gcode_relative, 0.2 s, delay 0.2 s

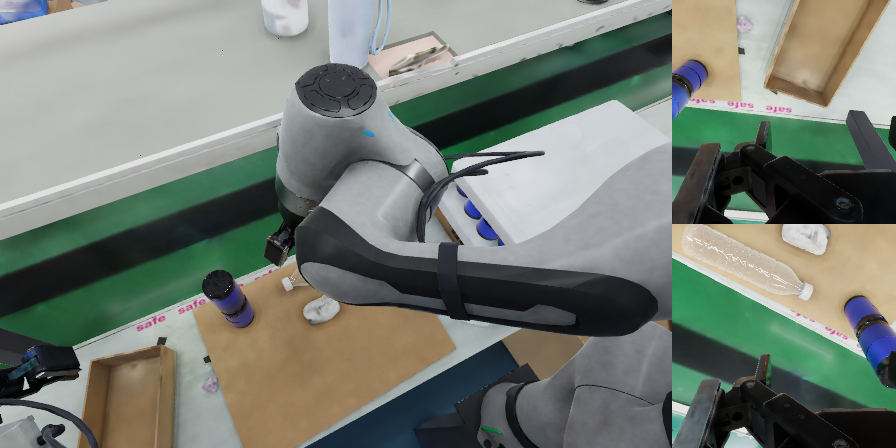R 427 -25 311, 17 13 -98, -53 85 2, 88. L 341 363 350, 17 3 -99, -16 99 0, 88. Camera 138 40 852, 45 -22 -87, -43 -90 0

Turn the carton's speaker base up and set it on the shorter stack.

T1 G91 G1 X-4.0 Y-14.5 Z5.2 A-0.3 B0.4 C-1.1 S88.0
T2 G91 G1 X0.0 Y0.0 Z0.0 A0.0 B0.0 C0.0 S88.0
